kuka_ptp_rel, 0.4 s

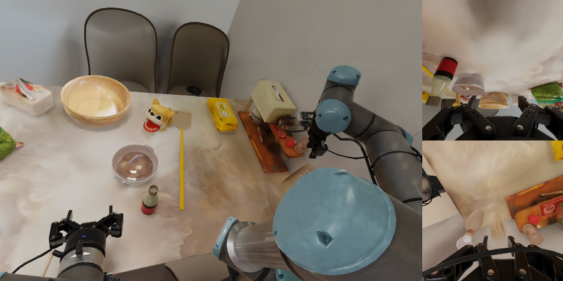R joints 48 -105 114 -107 -110 69, 333 -660 278, -14 -33 -93, 92 -38 0, 45. L joints -16 -97 138 -110 -38 -116, 257 59 144, 82 0 -57, 0 100 0, 88. Camera -3 1 773, 57 -40 -72, -25 -92 31

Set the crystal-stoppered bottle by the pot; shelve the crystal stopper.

R: PTP_REL {A1 -13.28, A2 -12.85, A3 6.57, A4 0.00, A5 6.90, A6 -25.53}
R: GRIP(66.0)
L: GRIP(87.6)
